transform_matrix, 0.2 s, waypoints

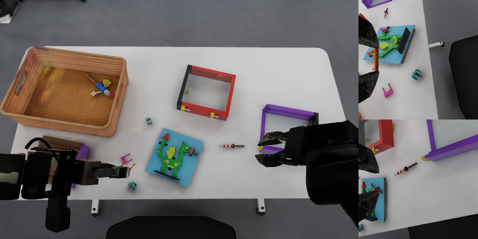R 357 -243 159, 16 45 -88, -94 34 0, 31. L 298 146 133, 22 -50 -84, 22 86 -46, 42. Camera 146 -6 872, 39 -1 -92, 2 -100 2
right matrix: -0.296 -0.942 0.160 0.357 -0.825 0.336 0.454 -0.243 -0.481 0.003 -0.877 0.159; gripper: 0.031
left matrix: -0.951 0.220 0.215 0.298 0.084 0.859 -0.504 0.146 -0.296 -0.462 -0.836 0.133; gripper: 0.042

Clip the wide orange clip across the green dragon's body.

left matrix: -0.984 0.071 0.165 0.306 -0.021 0.868 -0.496 0.133 -0.179 -0.492 -0.852 0.132; gripper: 0.000
